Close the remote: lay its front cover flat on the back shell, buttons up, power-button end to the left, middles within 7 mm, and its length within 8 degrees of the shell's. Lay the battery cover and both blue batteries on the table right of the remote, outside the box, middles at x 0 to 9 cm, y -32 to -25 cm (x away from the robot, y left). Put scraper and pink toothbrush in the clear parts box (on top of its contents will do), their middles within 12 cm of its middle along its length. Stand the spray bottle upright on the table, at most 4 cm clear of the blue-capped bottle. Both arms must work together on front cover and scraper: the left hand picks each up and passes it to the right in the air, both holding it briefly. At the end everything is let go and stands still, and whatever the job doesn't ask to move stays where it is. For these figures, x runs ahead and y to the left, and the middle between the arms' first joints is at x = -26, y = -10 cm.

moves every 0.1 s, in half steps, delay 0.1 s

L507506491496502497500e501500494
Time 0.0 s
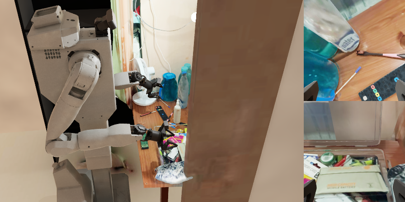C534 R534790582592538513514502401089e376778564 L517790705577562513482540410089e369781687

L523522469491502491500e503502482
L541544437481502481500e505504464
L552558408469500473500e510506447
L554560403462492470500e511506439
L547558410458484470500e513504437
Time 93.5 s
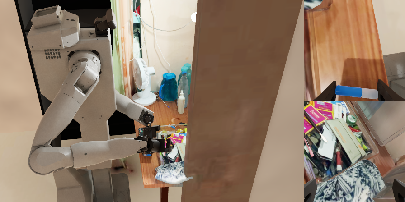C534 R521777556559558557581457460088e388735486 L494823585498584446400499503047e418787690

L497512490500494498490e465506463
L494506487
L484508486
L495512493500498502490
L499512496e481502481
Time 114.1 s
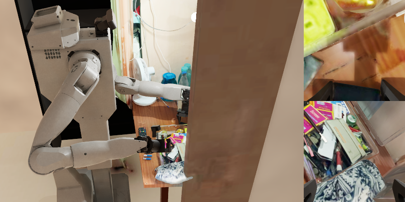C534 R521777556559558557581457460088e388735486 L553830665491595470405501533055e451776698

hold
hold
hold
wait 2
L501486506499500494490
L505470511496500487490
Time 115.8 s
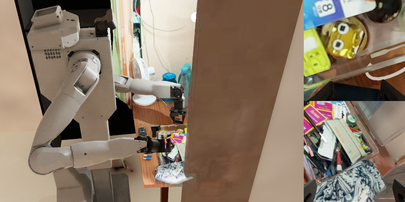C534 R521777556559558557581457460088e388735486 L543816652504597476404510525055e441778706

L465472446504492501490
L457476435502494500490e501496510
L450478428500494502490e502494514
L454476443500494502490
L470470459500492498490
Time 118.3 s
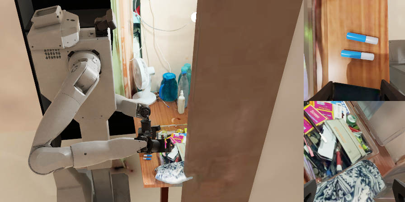C534 R521777556559558557581457460088e388735486 L494819599507591458401502489055e405788685

L487514478492498503490
Re500500500 L491506480493500503490e498500500
L494508483492498501490
Re500500500 L500500486494498499490e501500504
L498504484494498499490
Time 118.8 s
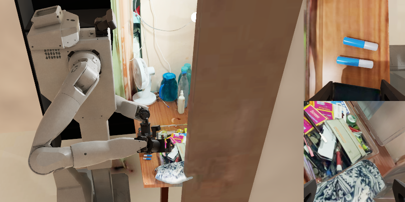C534 R521777556559558557581457460088e388735486 L493823596507589454401501488055e403788686

Re500500500 L496502487e505500509
L499504490494498499490
L497506490494500501490
Re500500500 L499500490e504500503
L498500488
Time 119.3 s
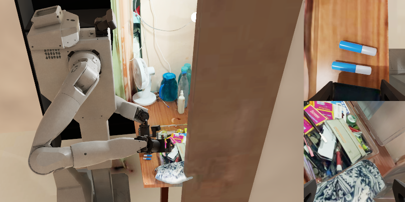C534 R521777556559558557581457460088e388735486 L492826595507587452401500487055e403787687

L501496490
L505498493496498499490
Re500500500 L505496493e505500505
L503498490
L501498494
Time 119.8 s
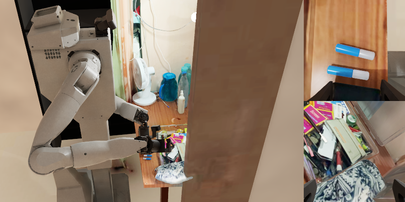C534 R521777556559558557581457460088e388735486 L491827593506587451401499486055e403787687

Re500500500 L507496495e502500502
L505496495e497500493
L505500497
L505500495496500497520
L505500497498498498520
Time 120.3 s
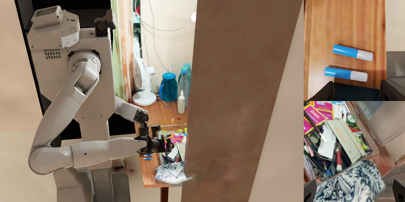C534 R521777556559558557581457460089e388735486 L491828593506586450401499487055e403787688

L505498497498498500517
L503492492
L503492494
L503494494
L503494494
L501494494
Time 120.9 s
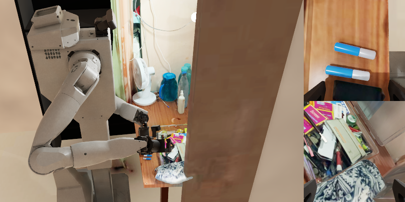C534 R521777556559558557581457460089e388735486 L491829594507586450401500486072e402787688

L501496496
hold
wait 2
L501498504500500500495
L501498510500500500495
L499506510
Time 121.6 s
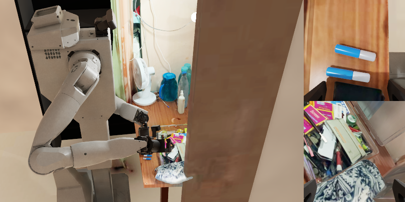C534 R521777556559558557581457460089e388735486 L491828593507586450401500486069e402787687

Re500500500 L497506506e501500508
L495510503
L499510506502500500460
L497508504502500500460
L499504504502502500460
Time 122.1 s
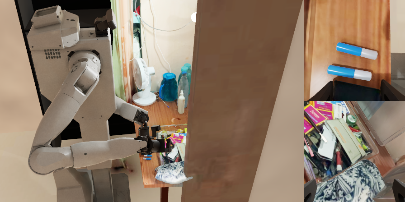C534 R521777556559558557581457460089e388735486 L492829594507586449401500485055e402787688

L499504504502502500460
L497504504502500500460e494500497
L497504504e492500497
hold
L500504502
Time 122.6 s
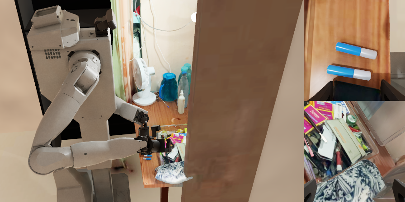C534 R521777556559558557581457460089e388735486 L491829594507586449401500486055e402787688

L500504502
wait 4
L499500496
Re500500500 L499500496e509500509
L501498492
Re500500500 L501498494e511500508
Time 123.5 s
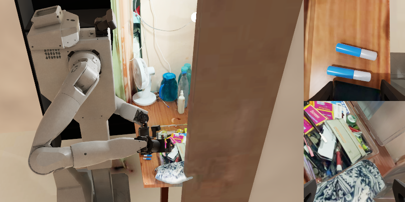C534 R521777556559558557581457460089e388735486 L491829593507586449401500485055e402787687

L503500494
Re500500500 L503500496e509500505
L503500492
L501500494500502500517
L500500498500502500517
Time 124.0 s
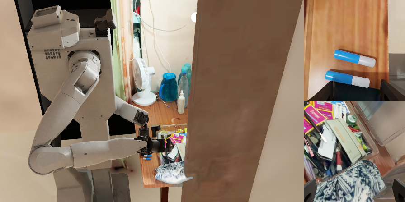C534 R521777556559558557581457460089e388735486 L491829592507586449401499486055e404787688

L502498500500500500515e495500495
L504500501e495500495
L506500501
L506500501
L506498501
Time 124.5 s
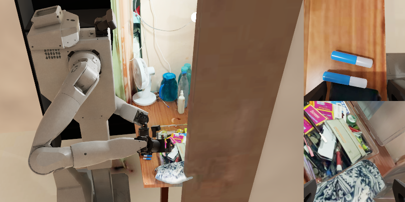C534 R521777556559558557581457460089e388735486 L491829591506586449401499487069e404787687

L506500501
L506500503
L506500503
L506500501
L506498501
L504500501
L504500503
L506500503
L505490505499498496500
L507480507497498493500
L505464511493500495500
L506454515491500495500
L511446522491500495500e475500492
L515442522491500495500e474500484
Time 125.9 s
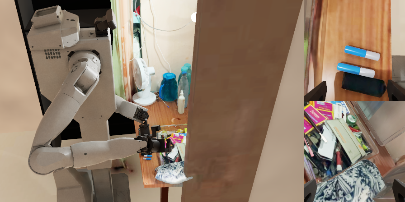C534 R521777556559558557581457460089e388735486 L494823595511584447401503484070e402787689

L518440519490496497500
L518438513488498498500
L529442522488498498500
L540446534490494497500e499502480
L540450534490494499500e496502471
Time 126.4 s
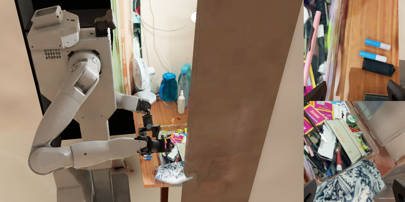C534 R521777556559558557581457460089e388735486 L500812603515580443402504480070e400787688

L537452526486494498500
L528454518484496500500
L534456529488494498500
L540458534490492499500e509502477
L533462525488496498500e508502471
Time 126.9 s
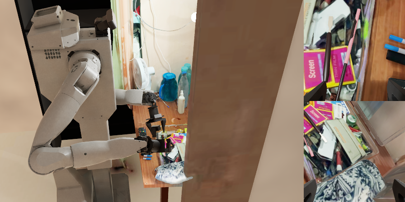C534 R521777556559558557581457460089e388735486 L511804614521576438404503472070e401788685

L525464510488496498500
L516472504492498499500
L513474506492498499500
L515474510492498499500e505500479
L513476508e505500477
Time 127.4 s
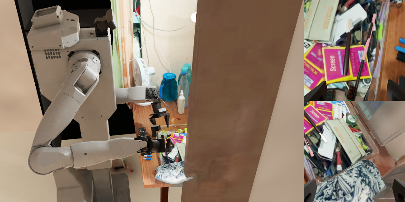C534 R521777556559558557581457460089e388735486 L517799619524572435406502467070e402788681

L507480497
L508476497494500499500
L513474508492498499500
L511476506494498499500
L504482499
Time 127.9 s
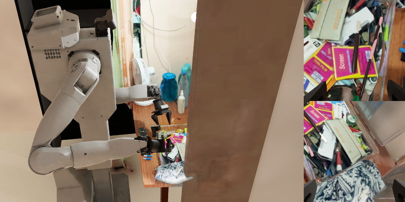C534 R521777556559558557581457460089e388735486 L520796622526570433407501464070e403788678

L499486492
L497488492
L497488492
L497486492
L499490494
L501492496
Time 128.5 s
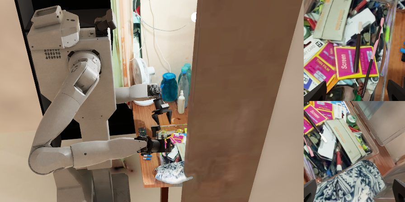C534 R521777556559558557581457460089e388735486 L520795622526570433407500464070e404788678

L500496498
hold
hold
hold
hold
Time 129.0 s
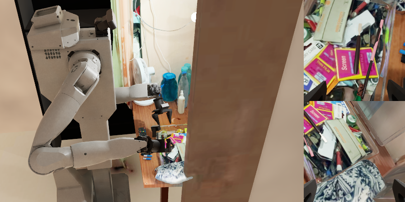C534 R521777556559558557581457460089e388735486 L520795622526569433406501465070e404788678

hold
hold
hold
hold
hold
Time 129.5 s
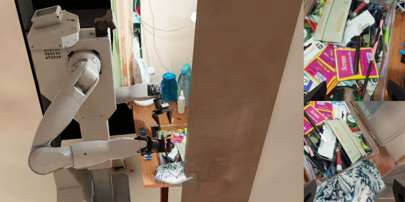C534 R521777556559558557581457460089e388735486 L520795622526569433406501465070e404788678

hold
hold
hold
hold
hold
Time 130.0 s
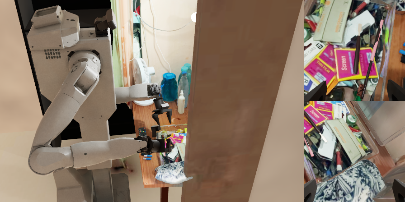C534 R521777556559558557581457460089e388735486 L520795622526569433406501465070e404788678

done
